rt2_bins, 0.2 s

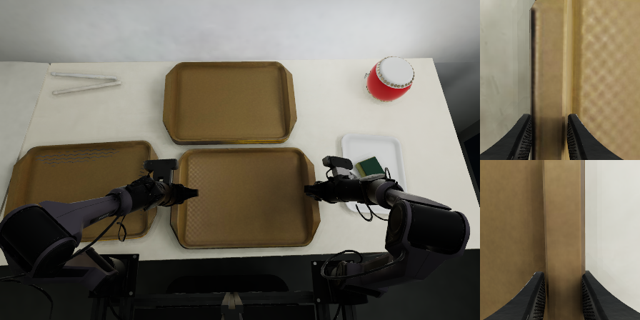R 242 -249 48, 21 42 -88, 5 -91 -42, 25. L 219 163 49, 26 -9 -96, 6 -99 11, 27. Camera -12 -13 942, 36 -1 -93, 3 -100 2

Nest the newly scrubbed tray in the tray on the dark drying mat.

0 128 128 129 128 128 128 255 128 128 130 128 128 128 255
